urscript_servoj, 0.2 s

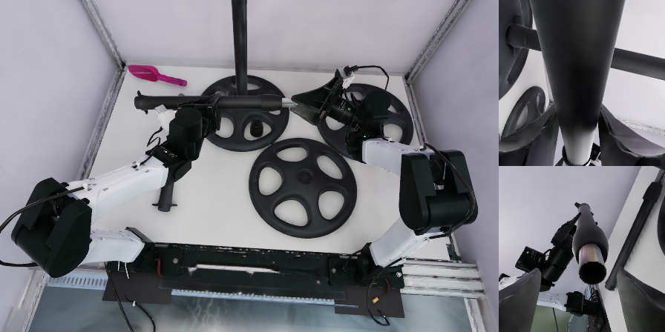R joints 9 99 50 59 -54 79, 385 -89 251, 45 89 9, 35 -8 -93, 75. L joints -31 78 41 21 -28 -102, 392 130 224, 97 -3 -23, 23 8 97, 37. Camera -107 9 825, 46 2 -89, 6 -100 0
servoj([0.1513, 1.7341, 0.8811, 1.0258, -0.9474, 1.3717]) # right
rq_move(39) # right
servoj([-0.5439, 1.3563, 0.7133, 0.3730, -0.4900, -1.7750]) # left
rq_move(149) # left

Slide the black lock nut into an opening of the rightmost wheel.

servoj([0.2208, 1.7753, 0.8974, 1.0010, -0.8533, 1.3563]) # right
rq_move(38) # right
servoj([-0.5410, 1.3595, 0.7126, 0.3657, -0.4826, -1.7708]) # left
rq_move(255) # left
